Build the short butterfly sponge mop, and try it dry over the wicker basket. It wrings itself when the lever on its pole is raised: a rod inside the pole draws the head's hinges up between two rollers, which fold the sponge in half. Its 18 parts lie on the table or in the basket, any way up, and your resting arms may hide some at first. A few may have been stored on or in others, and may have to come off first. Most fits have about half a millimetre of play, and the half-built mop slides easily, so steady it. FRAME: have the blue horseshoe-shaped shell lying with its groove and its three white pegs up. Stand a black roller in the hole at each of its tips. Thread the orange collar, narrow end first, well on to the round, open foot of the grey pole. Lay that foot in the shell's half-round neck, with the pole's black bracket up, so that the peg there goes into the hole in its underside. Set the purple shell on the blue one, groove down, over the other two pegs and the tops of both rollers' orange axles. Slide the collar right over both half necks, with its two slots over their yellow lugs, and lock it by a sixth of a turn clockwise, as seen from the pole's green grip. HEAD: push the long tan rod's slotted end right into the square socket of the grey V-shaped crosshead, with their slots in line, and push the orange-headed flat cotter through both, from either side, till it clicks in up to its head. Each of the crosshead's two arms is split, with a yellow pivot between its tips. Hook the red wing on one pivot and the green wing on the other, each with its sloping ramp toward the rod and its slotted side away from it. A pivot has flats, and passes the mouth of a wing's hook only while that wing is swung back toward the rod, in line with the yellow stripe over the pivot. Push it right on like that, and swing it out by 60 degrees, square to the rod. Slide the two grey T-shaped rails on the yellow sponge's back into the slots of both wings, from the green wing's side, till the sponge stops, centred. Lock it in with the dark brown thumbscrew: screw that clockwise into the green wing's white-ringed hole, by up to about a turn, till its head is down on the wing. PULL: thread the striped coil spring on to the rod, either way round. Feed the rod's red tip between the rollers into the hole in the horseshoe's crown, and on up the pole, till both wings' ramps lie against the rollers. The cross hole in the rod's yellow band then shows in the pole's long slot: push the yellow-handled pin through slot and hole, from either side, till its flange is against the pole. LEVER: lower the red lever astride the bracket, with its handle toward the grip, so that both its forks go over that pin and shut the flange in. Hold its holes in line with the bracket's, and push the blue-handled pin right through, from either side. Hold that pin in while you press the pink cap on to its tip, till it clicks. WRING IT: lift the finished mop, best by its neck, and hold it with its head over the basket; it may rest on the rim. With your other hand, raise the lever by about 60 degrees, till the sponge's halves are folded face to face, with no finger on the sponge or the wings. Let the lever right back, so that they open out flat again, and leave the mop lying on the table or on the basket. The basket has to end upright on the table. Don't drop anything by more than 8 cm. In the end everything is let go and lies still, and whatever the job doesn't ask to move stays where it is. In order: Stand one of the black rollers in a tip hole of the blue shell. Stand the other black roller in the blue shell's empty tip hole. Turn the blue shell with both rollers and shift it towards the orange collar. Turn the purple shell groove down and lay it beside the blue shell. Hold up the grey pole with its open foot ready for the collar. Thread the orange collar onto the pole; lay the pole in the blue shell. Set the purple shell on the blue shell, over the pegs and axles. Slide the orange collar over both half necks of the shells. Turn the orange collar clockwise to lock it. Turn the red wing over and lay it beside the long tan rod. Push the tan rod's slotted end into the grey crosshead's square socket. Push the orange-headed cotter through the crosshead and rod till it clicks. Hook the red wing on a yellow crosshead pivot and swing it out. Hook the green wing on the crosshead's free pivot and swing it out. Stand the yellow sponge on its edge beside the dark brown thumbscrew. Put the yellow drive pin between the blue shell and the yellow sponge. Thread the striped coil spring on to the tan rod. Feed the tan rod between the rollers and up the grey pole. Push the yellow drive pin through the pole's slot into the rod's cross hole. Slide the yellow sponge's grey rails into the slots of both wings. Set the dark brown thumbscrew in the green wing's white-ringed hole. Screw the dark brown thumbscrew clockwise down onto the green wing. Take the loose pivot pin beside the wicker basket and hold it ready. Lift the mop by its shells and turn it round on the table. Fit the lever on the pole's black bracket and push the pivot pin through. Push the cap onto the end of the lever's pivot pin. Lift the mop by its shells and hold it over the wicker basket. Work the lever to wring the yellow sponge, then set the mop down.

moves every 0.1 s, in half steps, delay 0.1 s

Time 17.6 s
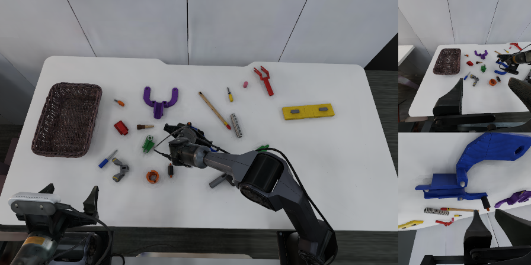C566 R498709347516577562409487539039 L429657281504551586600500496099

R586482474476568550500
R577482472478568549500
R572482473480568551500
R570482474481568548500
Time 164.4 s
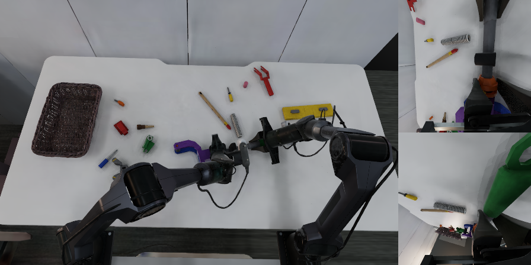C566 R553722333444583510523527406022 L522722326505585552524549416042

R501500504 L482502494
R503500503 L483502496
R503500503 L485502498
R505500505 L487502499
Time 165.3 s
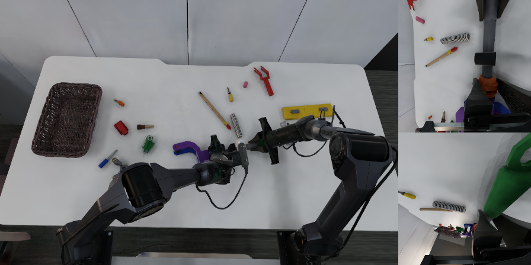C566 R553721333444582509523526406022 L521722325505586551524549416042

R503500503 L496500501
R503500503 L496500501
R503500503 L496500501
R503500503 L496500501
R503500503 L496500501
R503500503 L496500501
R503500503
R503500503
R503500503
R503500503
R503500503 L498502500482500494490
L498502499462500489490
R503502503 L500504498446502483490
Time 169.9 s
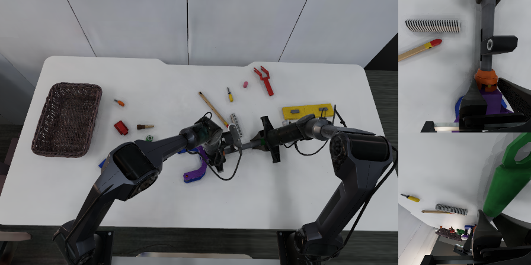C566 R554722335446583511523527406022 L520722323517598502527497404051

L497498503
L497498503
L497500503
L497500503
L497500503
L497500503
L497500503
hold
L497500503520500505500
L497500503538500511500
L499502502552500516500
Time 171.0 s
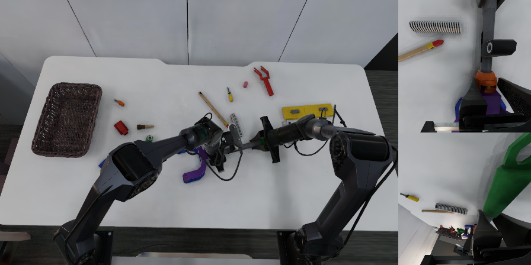C566 R554722334445583510523526406022 L520722323517598507529502404051

L497504503558500518500
L497504503558500518500
L497502505560500518500
R504500501 L499502502540500512500
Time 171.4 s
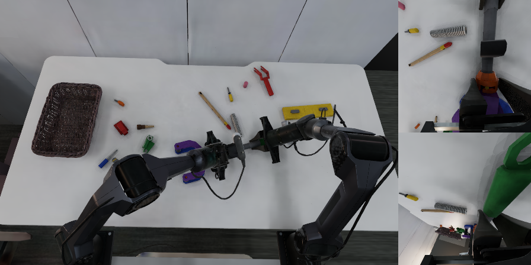C566 R554722334444583510523526406022 L519722324507592538527535410051

R505502503 L500502500522502507500
R505502503 L496508499508502506500
R502500501 L491514496501500506500
L491514496501502506500
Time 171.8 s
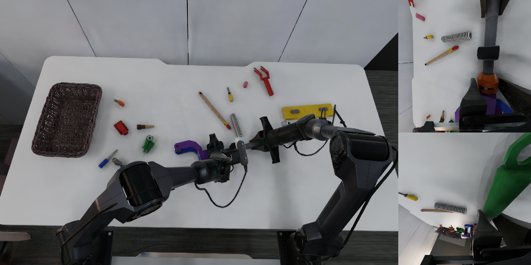C566 R554722334444583509523526406022 L521721325506587550527547416051

L491514496501502506500
R502502501 L493514496500502506500
R502500501 L493512496
L493510496
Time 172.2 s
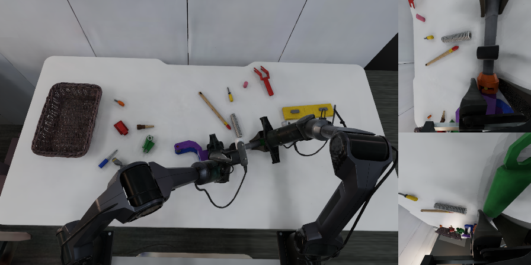C566 R554722334445583510523526406022 L520721325506586551526548416051

L495508497
L495506497
L495506497
L497504497
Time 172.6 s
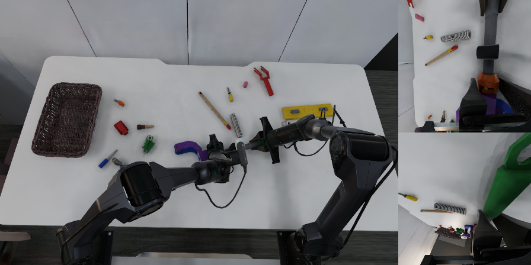C566 R554722334445583509523526406022 L520721325505586551525548416051

L498504499
L498504499
hold
hold
L500502498500498500460
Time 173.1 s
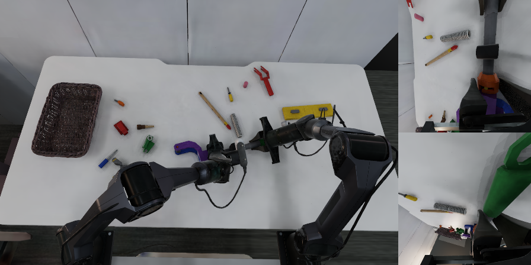C566 R554722334445583509523526406022 L520722325505586551524548416051

L500502498500498500460
L500504498500500498460
L500504498500500498460
L500504498500498498460
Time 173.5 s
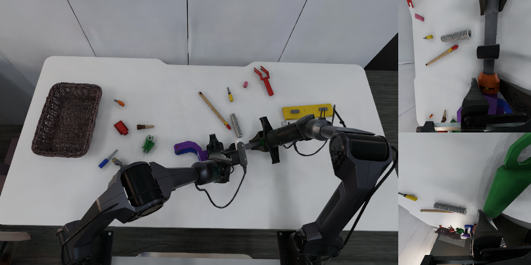C566 R553722334445583509523526406022 L520721325504586551524548416048

hold
hold
hold
hold
hold
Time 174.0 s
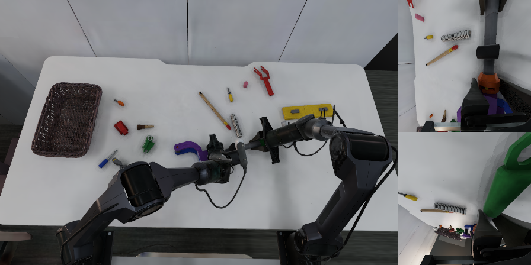C566 R553722334445583509523526406022 L520721325504586551524549416048

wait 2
L498502499498498500514
L498502499498498500506
hold
L505494503
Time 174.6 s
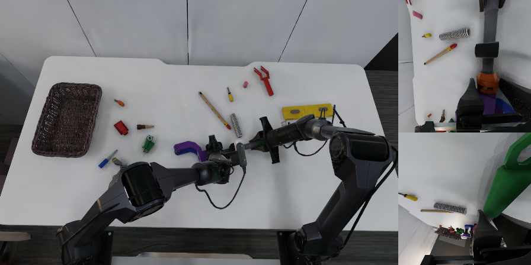C566 R553722334445583509523526406022 L519722325504586550525548416054

L504496501
L504496501
L504496501
L509496502504500499500
L515496502506498500500
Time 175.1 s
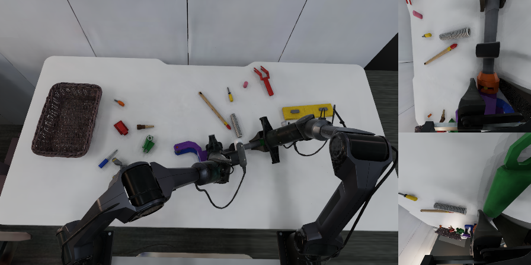C566 R553722334445583509523526406022 L519722325504586550525548416054

L519496503506496500500
L519496501506498500500
L516496500
L516496500504504499500
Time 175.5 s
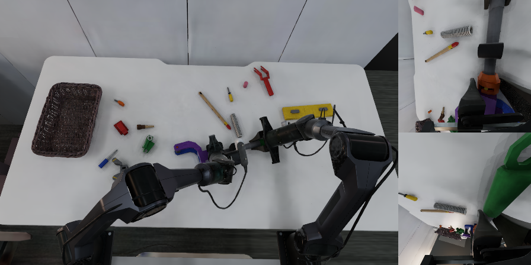C566 R553722334445583509523526406022 L519723325500586552528550418054

L516496500503506497500
L516496500503506497500
L516494500503506497500
L515496500503504497500
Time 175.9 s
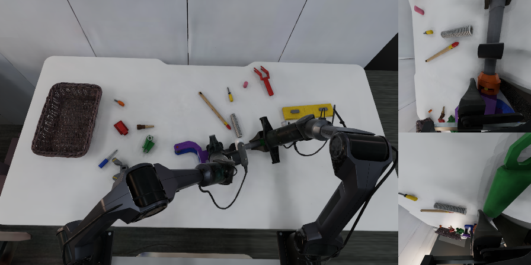C566 R554722334445583510523526406022 L519723325499585552527550418054

L514496498
L512496499
L510496499
L510496499
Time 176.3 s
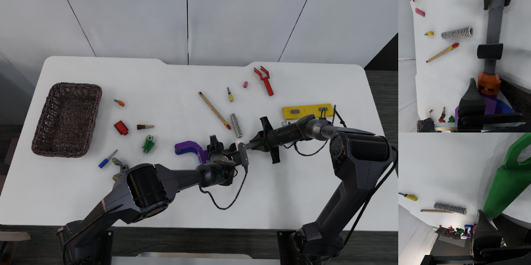C566 R554722334445583510523526406022 L520723325499585553527551418054

L510496498
L508496498
L506496499
L506498499
L506498499
L506498499
L506498499
L504498499
L504498499
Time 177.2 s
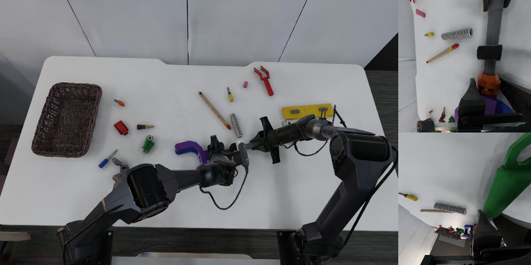C566 R554722334445583510524526406022 L520723325500585553527551418054

hold
hold
L502498500500502500460
L502498500500502500460
L501502498498500500460
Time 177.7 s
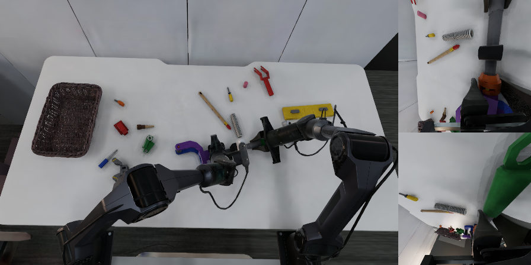C566 R554722334445583510523526406022 L521722326500584554526552419048

L501502498498500500460
L501502498498500500460
hold
hold
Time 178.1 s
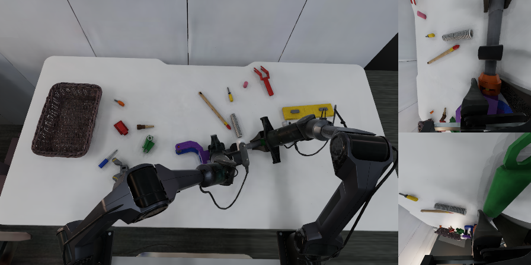C566 R554722334445583510523526406022 L521722326500584554526552418048

hold
hold
L500500498500500500517
L500500498500500500517
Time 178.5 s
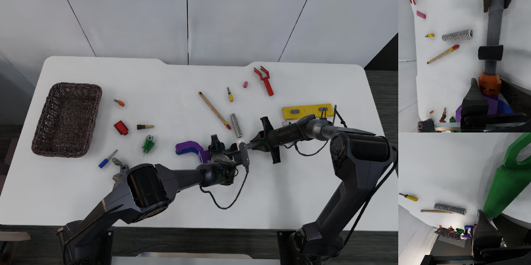C566 R554722334445583510523526406022 L521722326500585553526551418049

L500500498500500500513
L487498507
L479498516503496503500
L479498514503496503500
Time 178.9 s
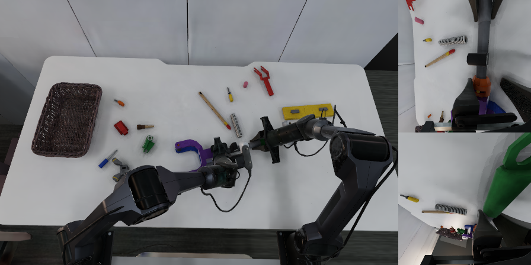C566 R554722334445583510522526406022 L524723323504585552525550417064

L481500513501494504500
L482500511501496504500
L484498510
L486500508
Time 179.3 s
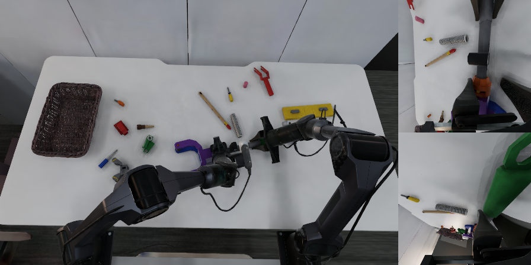C566 R554722334445583511521526406022 L523723324503585552526550417064

L489498505
L493498504
L497496503
L497496503
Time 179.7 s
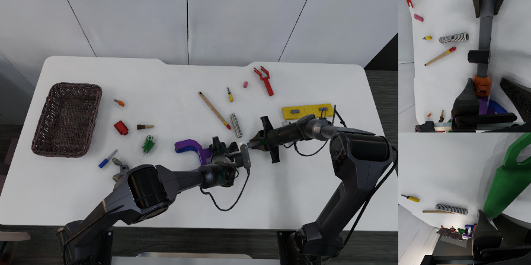C566 R554722334445583511521526406022 L522723324503585552526550417064

L499496502
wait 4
L501496506
L501494512502502500500
L502490516
L503490514504502499500
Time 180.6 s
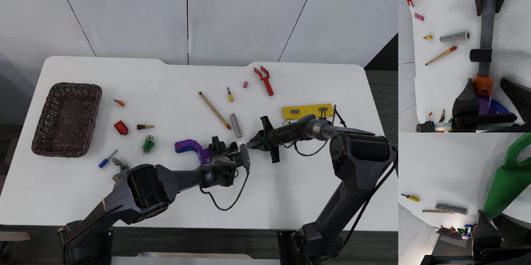C566 R554722335445583511522526406022 L521723325502585553525550417064

L506492509
L508494506
L509496502
L509496502
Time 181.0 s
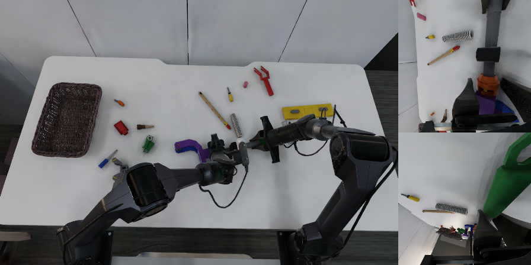C566 R554722334445583511522527406022 L521722327501584553525552418064

L509496502
L509496502
L506496500
L504500499
hold
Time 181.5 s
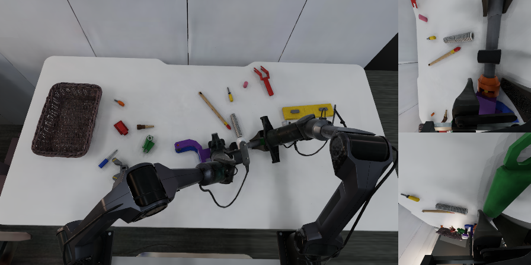C566 R554722334445583511522526406022 L521722327502584554525552418064

hold
L507500496500502500490
L511500495500502500490
L509500496500502500495
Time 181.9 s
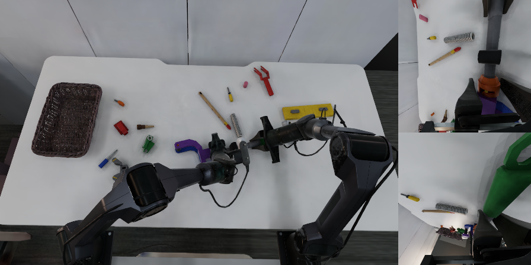C566 R554722334445583510522526406022 L522721327502584554526552418057

L505504495
L501506496
L499506496
L499508496
L499508494
L497508495
L497508497
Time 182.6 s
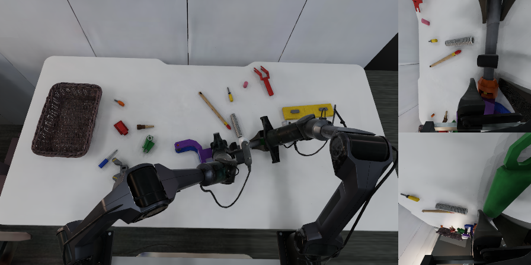C566 R554722334445583510522526406022 L523721327504584555525552418055

L495506497
L496506499
hold
hold
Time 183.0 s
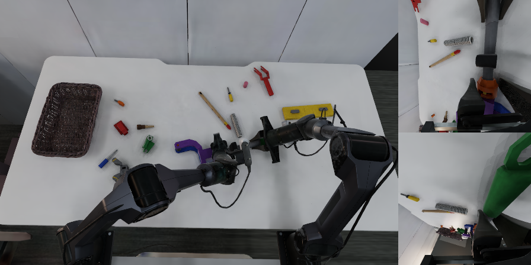C566 R554722334445583510522526406022 L523721327503584554525552418055

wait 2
L500500498498498500460
L500500500498498500460
L500500500500500500460
L499498502500500500460
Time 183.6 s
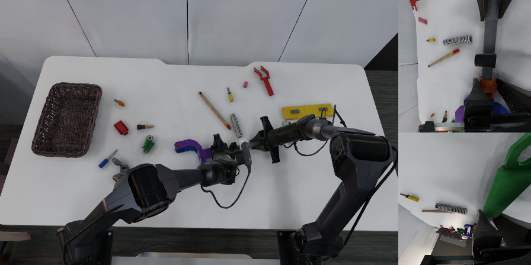C566 R554722334445583510522526406022 L523722326503584554525551418041

L500498502500500500460
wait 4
L500500502480500493490
L500500502457500486490
L502500500442502482490
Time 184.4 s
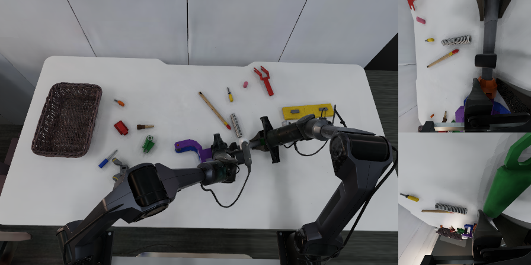C566 R554722334445583510522526406022 L523722326503587549525547415041

L500500498435502480490
L500500498435502480490
L501500496435504480490
L501500496455504487490
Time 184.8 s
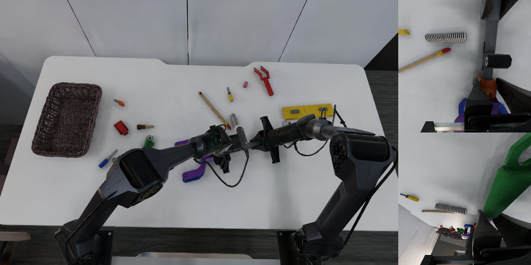C566 R554722334445583510522526406022 L523721326513598515529511405041

L501500496478502493490
L500500498493500498490
hold
hold
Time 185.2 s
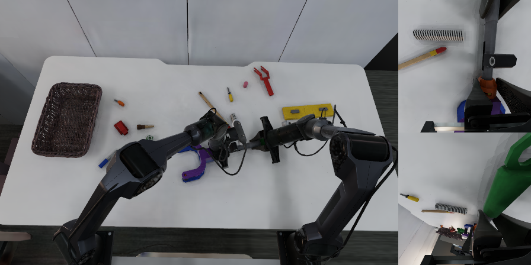C566 R554722334445583510522526406022 L523721326517599501528496404041

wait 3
L500500498498500499514
L500500498500500500510
L500500498500500500508
L498502500
L497502503
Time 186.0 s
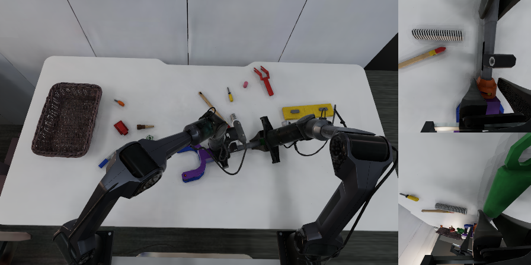C566 R554722334445583510522526406022 L523721325518598500529495404051

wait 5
L498500500500500500513
L498500500500500500513
L500500500500500500506
hold
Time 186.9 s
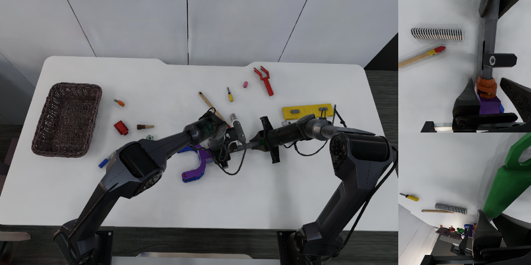C566 R554722334445583510522526406022 L523721325517598500529495404063

hold
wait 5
R500502502500500500523
R500500502500500500523
R500500502500500500517
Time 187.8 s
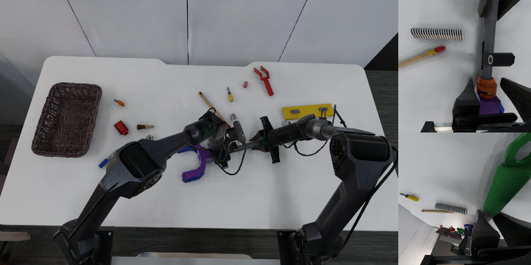C566 R554722334445583510522526406033 L523721325517598500529495404064

hold
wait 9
R509488496 L496476501
R519472495 L490452501
R525458494 L468434504499482490481
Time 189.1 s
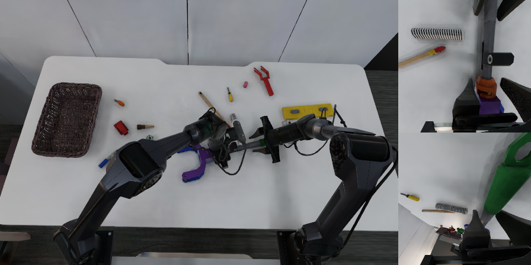C566 R555721334445583510523526406043 L523719325518598500528495404064

R529450493 L446424508499466480481
R519462495 L427438513498446468490
R507478496 L420454518498432461500
R501488498 L418468519500424461500
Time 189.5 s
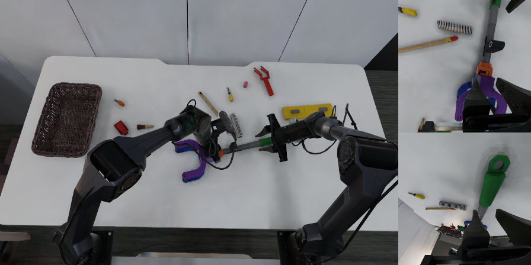C566 R559716334445583510522526406043 L513709327527596504545491411044

R498490499 L417474521503422462500
R500490498 L415480522508420465500
R500490498 L413486524510418468500
R500492498 L408490526516416473500
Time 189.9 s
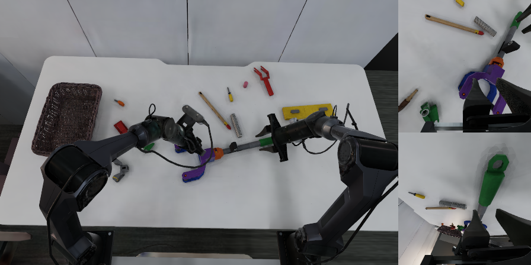C566 R559715334445583510522526406043 L499706330540589521576481438044

R500496500 L402492527519416479500
L395492527523416484500
L392492528524416490500
L385492527528416495500
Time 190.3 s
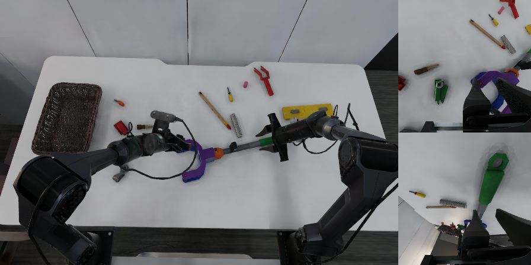C566 R558714333445583510523526406043 L484705334533582548594477475044

L379494527530418503500
L378498523530420511500
L379502521531422517500
L380520514527422526500
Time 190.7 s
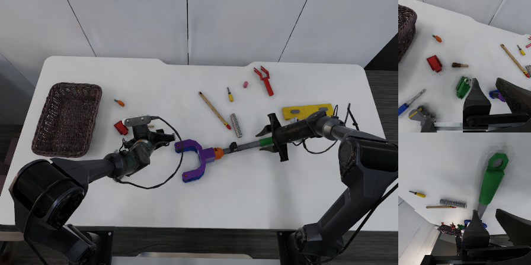C566 R558714333445583510522526406043 L465704340504571570597479515044

L379536511523422533500
L384548507521426540500
L389552510520428544500
L427534506514452531500
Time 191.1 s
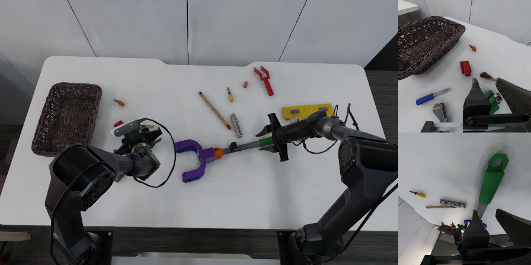C566 R558714334445583510522526406043 L445711344461558571585493553044

L463514499508474516500
L485500498503490505500
L493498498
L495500497
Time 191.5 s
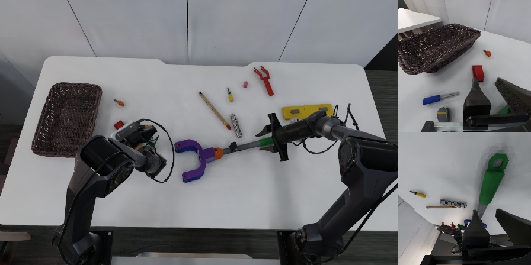C566 R558714334445583510522526406043 L439714345445551566577499564044

L495498497
L495500497
L497500497
hold
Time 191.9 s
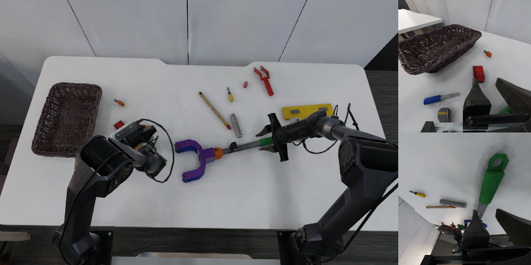C566 R558714334445583510522526406043 L438714344444550566576499565044

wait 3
L487510516
L478518528
L475520533502500500500
L480518534
